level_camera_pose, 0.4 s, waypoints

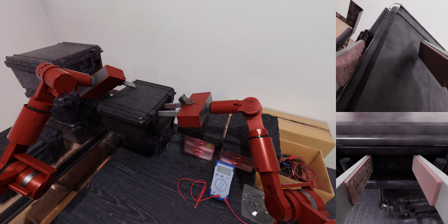R -15 361 513, -86 33 40, 43 0 90, 48. L -180 327 620, 46 53 71, 82 -56 -11, 66. Base. Head 0 35. Camera 623, 0 59 81, 100 0 0
R496590378414533540543500590048 L455582405546553571582444489066 B500500500 E500500

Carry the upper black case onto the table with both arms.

R495586369414532540543500590048 L454578396546554571582444489054
